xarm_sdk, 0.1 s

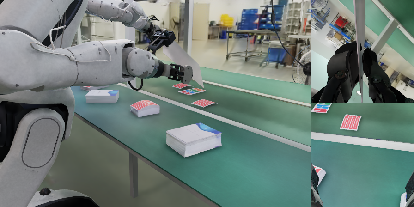R 351 -233 196, 95 17 -27, 17 -99 -1, 120. L 647 155 253, 80 -11 -59, -33 74 -59, 2. Camera -267 -864 370, 60 73 -31, 77 -64 0
right.set_servo_cartesian([351.3, -232.5, 195.6, -177.7, -74.1, 7.7])
right.set_gripper_position(850)
left.set_servo_cartesian([647.0, 154.6, 253.0, -135.3, 33.6, -127.0])
left.set_gripper_position(11)

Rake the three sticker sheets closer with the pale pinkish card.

left.set_servo_cartesian([624.7, 155.9, 225.6, -138.3, 31.8, -121.7])
left.set_gripper_position(0)
